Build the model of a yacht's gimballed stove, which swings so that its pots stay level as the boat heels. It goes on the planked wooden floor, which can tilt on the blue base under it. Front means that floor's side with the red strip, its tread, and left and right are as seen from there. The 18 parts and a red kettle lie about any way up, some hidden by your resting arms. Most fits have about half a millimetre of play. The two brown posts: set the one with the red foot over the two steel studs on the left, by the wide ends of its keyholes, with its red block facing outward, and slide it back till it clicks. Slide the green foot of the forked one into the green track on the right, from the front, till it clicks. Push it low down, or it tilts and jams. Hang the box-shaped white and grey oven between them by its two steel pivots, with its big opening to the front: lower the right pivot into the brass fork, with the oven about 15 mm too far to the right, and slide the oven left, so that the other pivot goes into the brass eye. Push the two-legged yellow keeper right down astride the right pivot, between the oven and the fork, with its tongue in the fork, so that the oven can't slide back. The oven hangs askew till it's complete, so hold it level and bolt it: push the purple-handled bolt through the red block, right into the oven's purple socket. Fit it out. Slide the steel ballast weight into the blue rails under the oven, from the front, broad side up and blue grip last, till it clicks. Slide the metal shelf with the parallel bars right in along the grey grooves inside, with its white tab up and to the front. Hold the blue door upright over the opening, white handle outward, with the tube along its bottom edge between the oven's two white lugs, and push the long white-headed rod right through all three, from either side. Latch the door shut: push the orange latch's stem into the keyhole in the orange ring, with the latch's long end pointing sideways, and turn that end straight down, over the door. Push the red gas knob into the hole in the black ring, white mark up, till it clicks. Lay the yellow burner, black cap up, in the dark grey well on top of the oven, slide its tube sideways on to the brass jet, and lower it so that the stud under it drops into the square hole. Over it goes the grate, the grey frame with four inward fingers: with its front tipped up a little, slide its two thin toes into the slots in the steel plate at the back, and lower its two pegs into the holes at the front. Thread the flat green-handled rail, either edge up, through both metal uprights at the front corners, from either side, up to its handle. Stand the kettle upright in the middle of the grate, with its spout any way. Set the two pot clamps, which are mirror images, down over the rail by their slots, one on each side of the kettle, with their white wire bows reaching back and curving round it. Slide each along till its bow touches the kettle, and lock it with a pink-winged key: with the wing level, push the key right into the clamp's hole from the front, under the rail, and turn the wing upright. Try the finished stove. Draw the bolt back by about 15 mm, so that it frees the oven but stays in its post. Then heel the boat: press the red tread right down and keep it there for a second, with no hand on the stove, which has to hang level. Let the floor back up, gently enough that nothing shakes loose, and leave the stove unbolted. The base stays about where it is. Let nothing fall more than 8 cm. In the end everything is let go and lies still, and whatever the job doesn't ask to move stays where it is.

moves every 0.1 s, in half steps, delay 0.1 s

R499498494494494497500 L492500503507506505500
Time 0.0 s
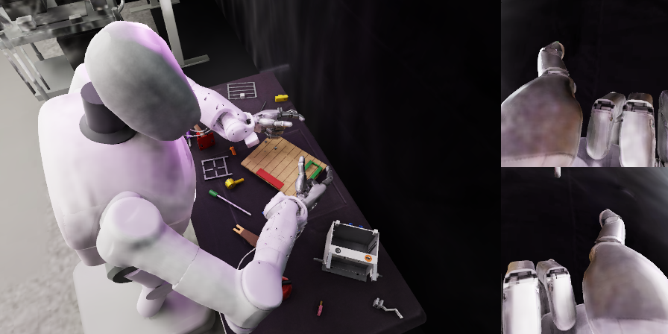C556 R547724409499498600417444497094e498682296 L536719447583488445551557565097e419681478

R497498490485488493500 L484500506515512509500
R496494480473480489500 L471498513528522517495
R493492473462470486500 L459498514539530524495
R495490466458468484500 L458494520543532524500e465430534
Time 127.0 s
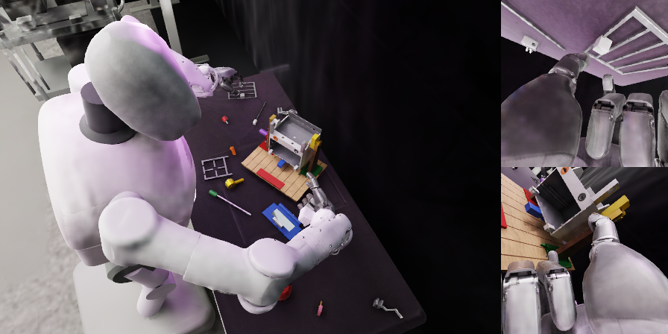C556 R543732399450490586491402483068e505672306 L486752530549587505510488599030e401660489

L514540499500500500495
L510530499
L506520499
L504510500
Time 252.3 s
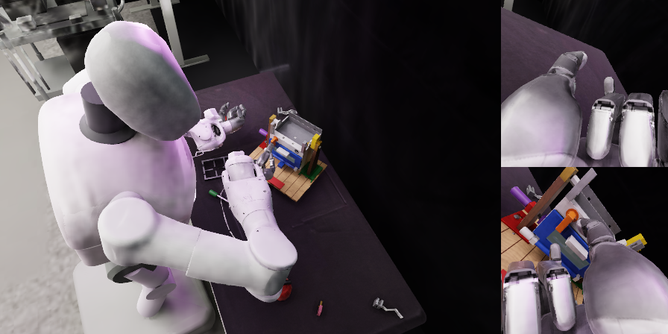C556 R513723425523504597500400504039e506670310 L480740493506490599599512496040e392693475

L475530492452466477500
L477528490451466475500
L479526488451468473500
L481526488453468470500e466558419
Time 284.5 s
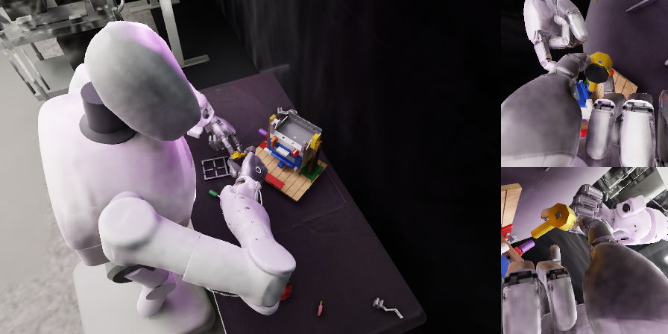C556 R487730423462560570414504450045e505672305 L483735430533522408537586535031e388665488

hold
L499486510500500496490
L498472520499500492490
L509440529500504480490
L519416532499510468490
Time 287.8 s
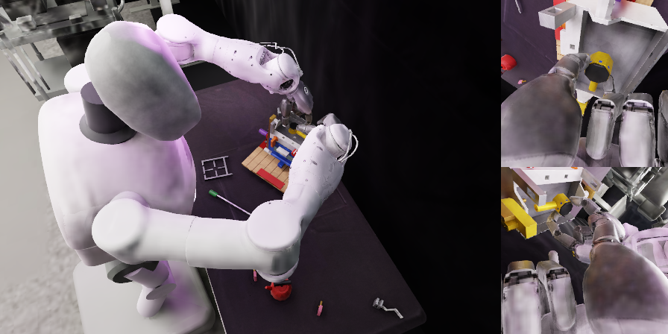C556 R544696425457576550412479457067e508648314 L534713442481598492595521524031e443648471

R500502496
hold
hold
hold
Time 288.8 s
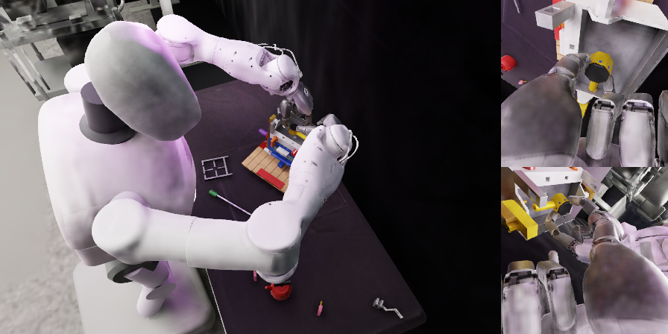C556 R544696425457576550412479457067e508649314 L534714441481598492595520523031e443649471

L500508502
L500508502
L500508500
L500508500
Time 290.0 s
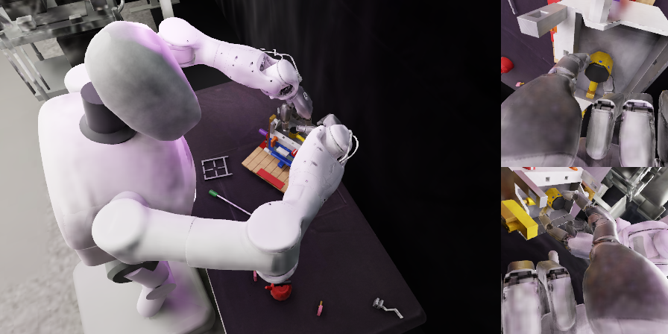C556 R544696425457576550412479457067e508649314 L535718441481598492595520523031e444651471

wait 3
L498500500
L498500498500500498490
L500502498
L502500498
L506500495
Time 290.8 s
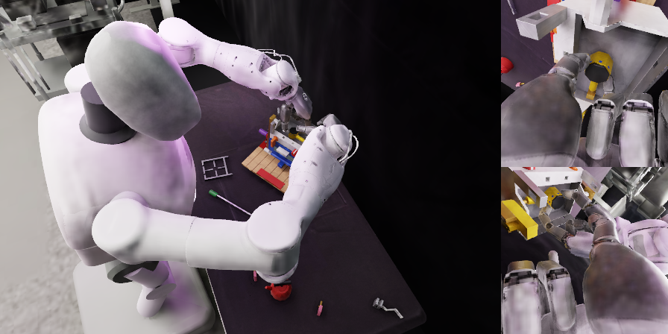C556 R544696425457576550412479457067e508649314 L535719441482598492595520523031e443651471

L506500495
L505500493
L505500493
L504500496
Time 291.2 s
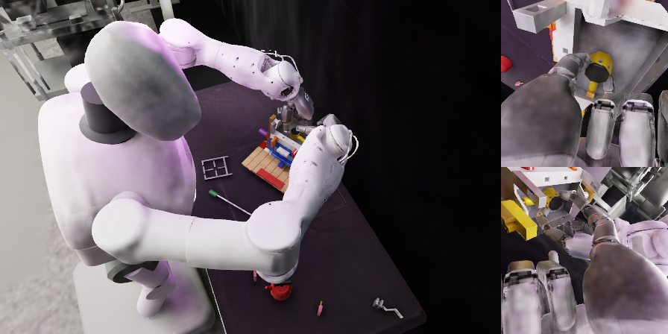C556 R544696425457576550412479457067e508649314 L536719440482598492595519523031e444651470

hold
hold
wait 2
L500502498497500494490
L502506498493500489490
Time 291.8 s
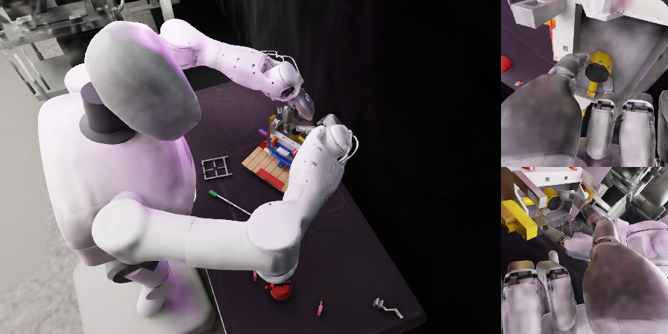C556 R544696425457576550412479457067e508649314 L536719440483598491595519523031e445651470

L502504500493500493490
hold
hold
hold
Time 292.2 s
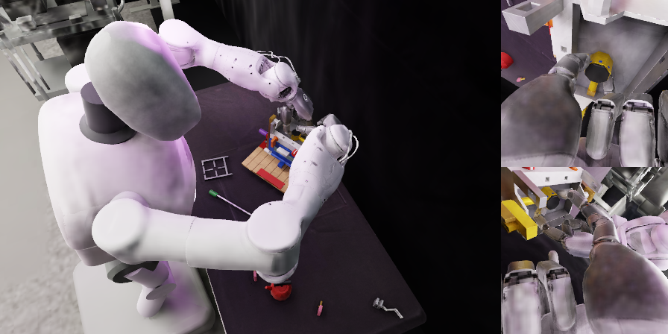C556 R544696425457576550412479457067e508649314 L536720440487598488596515523031e443652471

hold
L500500500500500500514
L500500502500500500514
L503482506500500500508
L503466508
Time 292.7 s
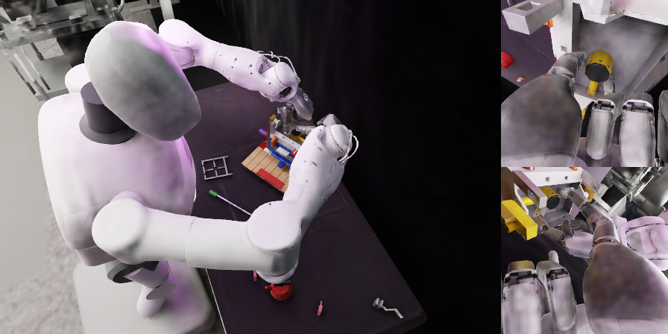C556 R544696425457576550412479457067e508649314 L537719440487598488596515523038e443652471

L505458508
L505460506
L502476504
L500494502
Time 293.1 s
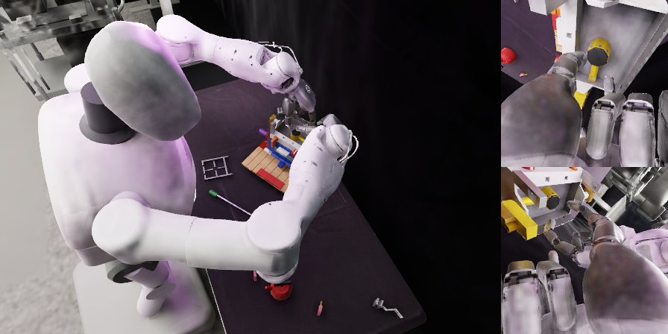C556 R544696425457576550412479457067e508649314 L538711441487598488596515523038e443649471

hold
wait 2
R484508498500496498496
R467516493500490496500
R436528486501480492487
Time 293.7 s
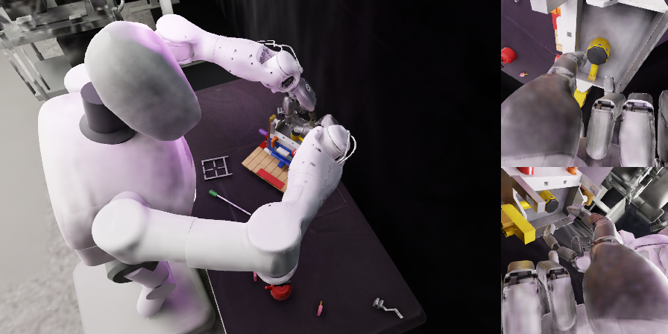C556 R541697424457576548413479454067e508649312 L538711442487598488596515523038e443649471

R412538482501474490489
R406542481501470490495
R406542481501470488500
R406546485501468488500
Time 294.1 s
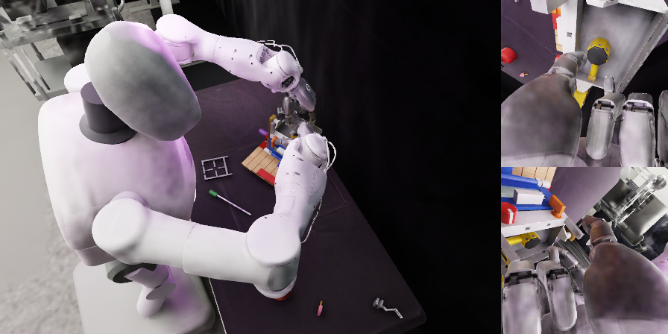C556 R523706421454579539423486438054e508650307 L538711442487598488596515523038e443649471

R408548487501466488500
R408552489499464486500
R409554493499462486500
R407556497501458486487
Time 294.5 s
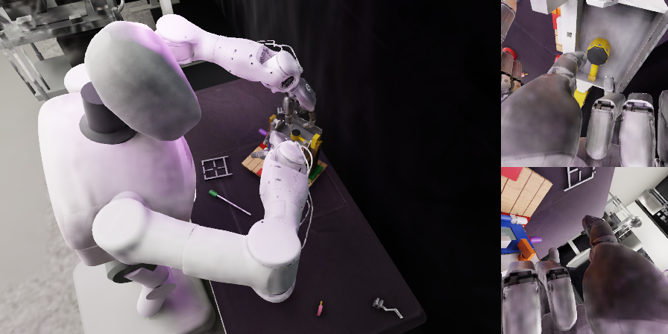C556 R503716418454584527441493420054e508652307 L538711442487598488596515523038e443649471

R409558497501458486487
R409558497501458486480
R409558499501458486486
R410562503500456484492
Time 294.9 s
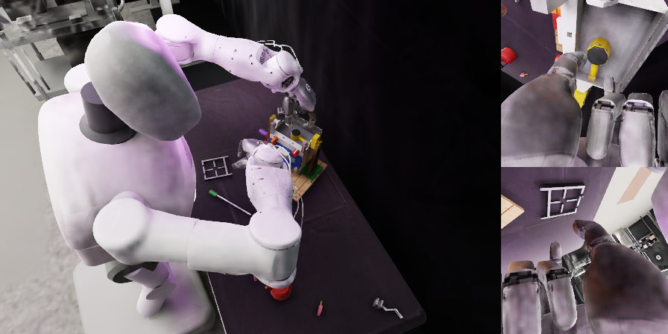C556 R484729417457590513468498405027e508655315 L538711442487598488596515523038e443649471

R412564504500454484500
R423570515500448482500
R432578525500442480500
R450560521500456484500
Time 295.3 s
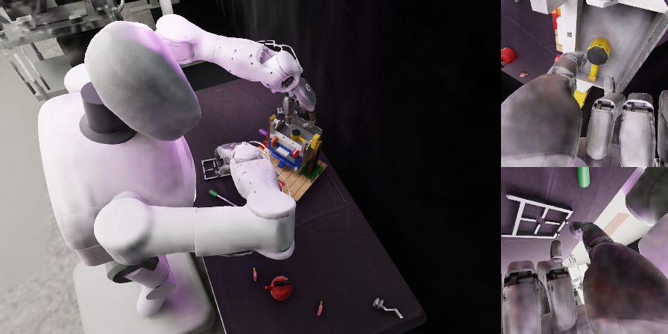C556 R467744419468595499505500400022e508659330 L538711442487598488596515523038e443649471

R467538515501472490500
R485518508500486496500
R494504501
hold
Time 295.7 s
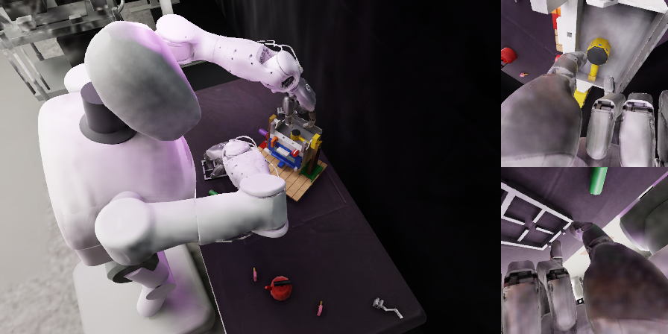C556 R461751421475597494523499403022e505663342 L538711442487598488596515523038e443649471

hold
R496520500
R492542499502502500500
R490546499502502500493
R494542499500500500493
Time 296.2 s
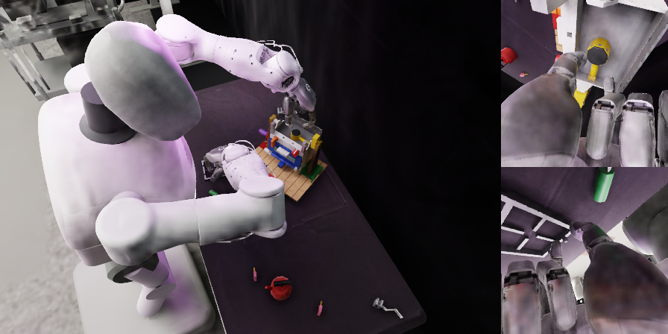C556 R460756421475597494522500402020e504665343 L538711442487598488596515523038e443649471

R494530499
R494520499
R498508500
Re499510494
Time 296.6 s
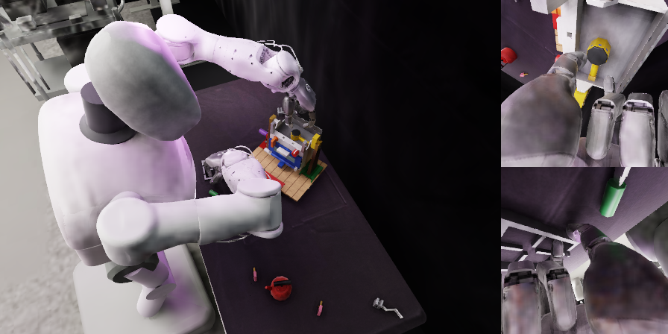C556 R459762421475597494522500402014e503669344 L538711442487598488596515523038e443649471

Re499510494
hold
hold
R500502502500500500486
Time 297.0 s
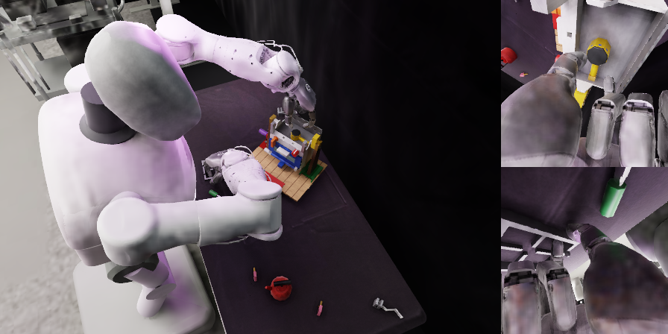C556 R459762421475597494522500402014e503670343 L538711442487598488596515523038e443649471

R500502502500500500486
hold
hold
hold
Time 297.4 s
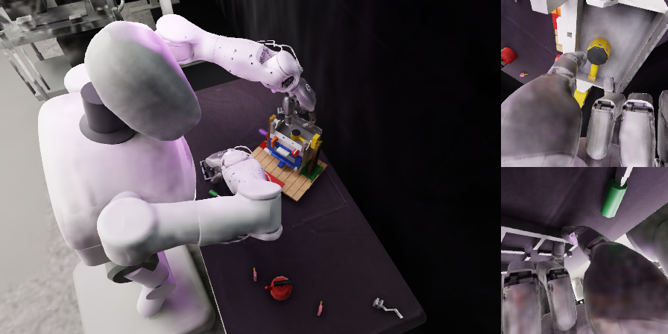C556 R459762421475597494522500402003e503670343 L538711442487598488596515523038e443649471

R500494500
R500490500
R502480500
R502474500
R502466502
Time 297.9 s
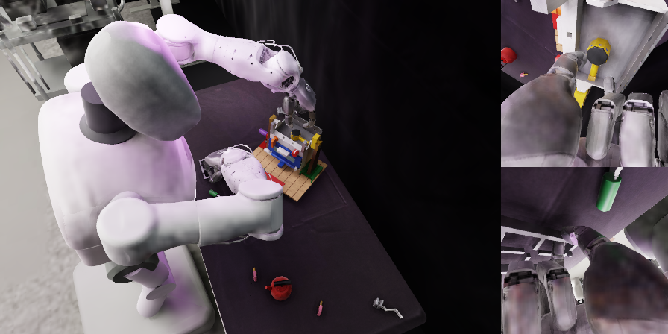C556 R459759421475597494522500403003e503669342 L538711442487598488596515523038e443649471

R502460500
R502476500
R502494502
hold
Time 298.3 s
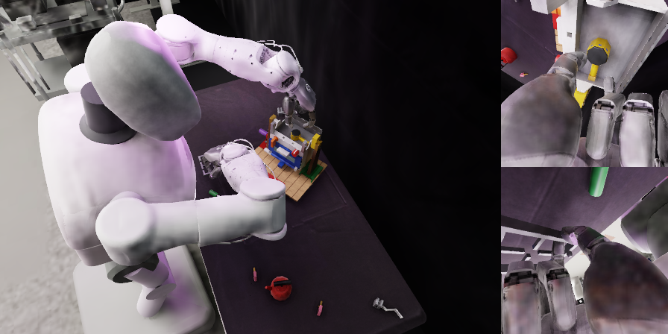C556 R459754421475597494522500402003e505665341 L538711442487598488596515523038e442649472

hold
R508490495501508508500 L485496489494496503500
R513482489503516514500 L470492481489490507500
R526466479508530525500 L443484469481480514507
R536452472510542537500 L419478454474474519507
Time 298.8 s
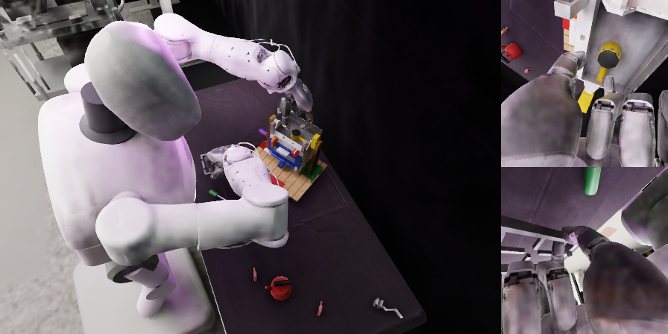C556 R461750419467594499513503401003e506666335 L533709438484597481594521527040e439649474

R543456468510546541500 L413478452470472519507
R541460468512546541500 L413478452470470519505
R539466468510546539500 L417484454466466523500e449478529
R539472468510546539500 L421490453462464526500e454454523
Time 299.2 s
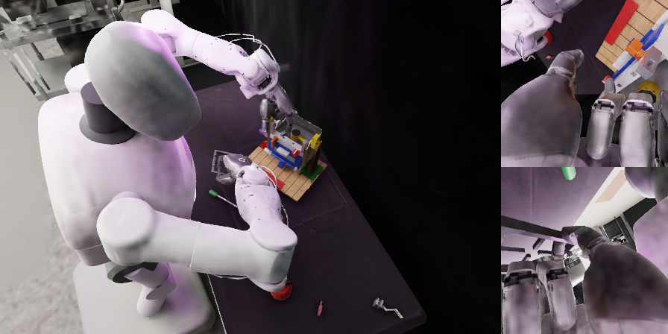C556 R469741413443580521478510403003e506669314 L514705426477586455582542539048e429649481

R541478468510546539500 L432498460462464526500
R539482468510546541500 L442506463462462526500
R539482468512546541500 L451514467462462526500
R539480468512546539500 L459518472460462526500
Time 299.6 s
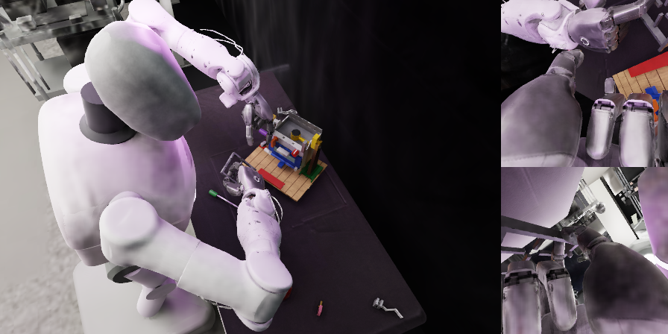C556 R477736407434558548444504417003e501673297 L500704417478564426559569542048e420644485

R539482468510544539500 L463526473460462526509e473506511
R539486468510544539500 L465528473460462526509e477500508
R539494468512546539500 L467526475460462526511
R537500468512546539500 L467528475460464526507
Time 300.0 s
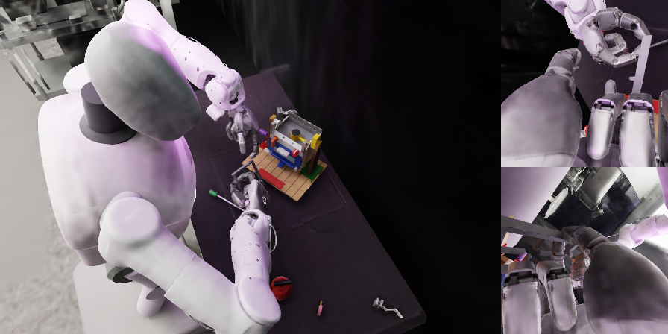C556 R485732400441533574420489441003e495677285 L493709411493535406533589531057e414646487

R537506466510544541500 L474534478460464526500
R537510468510544541500 L480538482460462526500e488522503
R528510477507534529500 L491546487460462528500e500526498
R517506484504522518500e474518482 L501552490462464528500
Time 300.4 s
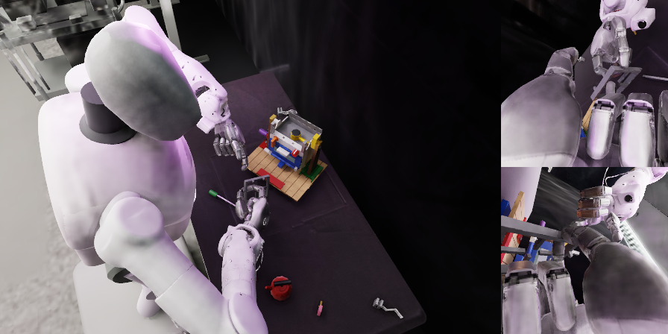C556 R493733394461512591411468467003e488681279 L488717406516505401509599507062e411653488

R509502491503510508500e479516486 L516566498460464526500
R502502496 L528572503460462526500
L537580506460464526500
L543584510460464526500
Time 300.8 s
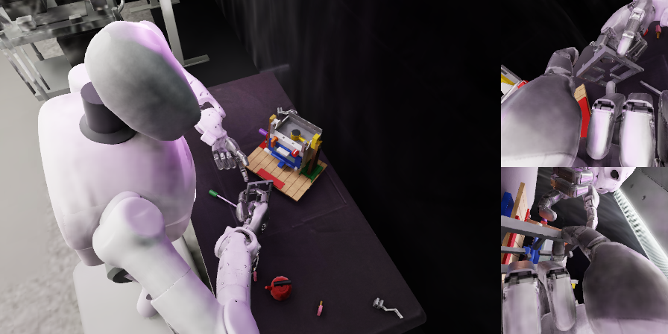C556 R495734393467509594411463472003e485683277 L493731407544483412491597477062e414664486

L545554488472474519500
L547522463485486509500
Re489508495 L528506475494496505500
Re489508495 L505502491
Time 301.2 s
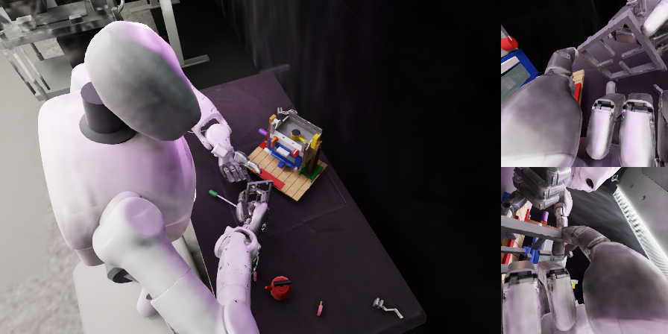C556 R495733393467509594411463472003e485683277 L502740404560474424486590458062e420675480

hold
hold
hold
hold
